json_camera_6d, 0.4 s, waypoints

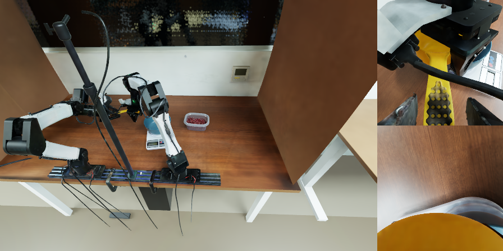R -305 -49 1030, -13 76 63, 29 -58 76, 59. L -398 -67 961, 79 7 61, 45 61 -65, 45. Camera 817, -2 -72 -69
{"right": {"position": [-0.305, -0.049, 1.030], "rotation": [-0.947, -0.284, 0.149, 0.293, -0.580, 0.760], "gripper": 0.059}, "left": {"position": [-0.398, -0.067, 0.961], "rotation": [0.418, -0.788, -0.452, 0.454, 0.612, -0.648], "gripper": 0.045}}

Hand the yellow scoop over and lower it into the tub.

{"right": {"position": [-0.305, -0.049, 1.030], "rotation": [-0.947, -0.284, 0.149, 0.294, -0.580, 0.760], "gripper": 0.045}, "left": {"position": [-0.398, -0.065, 0.967], "rotation": [0.421, -0.801, -0.425, 0.469, 0.594, -0.653], "gripper": 0.045}}
